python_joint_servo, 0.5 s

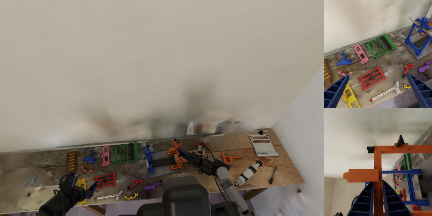R joints -2 -35 5 -115 -112 36 -75, 419 -77 187, 61 79 2, 1 2 -100, 14. L joints 48 57 92 -123 -57 -80 -65, 241 421 335, 75 -29 -60, -38 -93 -2, 102. Camera -65 41 1203, 65 -4 -76, -9 -100 -3
right.servo_j([-0.041, -0.603, 0.092, -2.001, -1.951, 0.634, -1.309])
right.gripper.move(0.014)
left.servo_j([0.838, 0.999, 1.612, -2.154, -1.003, -1.401, -1.136])
left.gripper.move(0.102)

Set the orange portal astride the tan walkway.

right.servo_j([-0.044, -0.616, 0.097, -2.011, -1.938, 0.624, -1.284])
right.gripper.move(0.000)
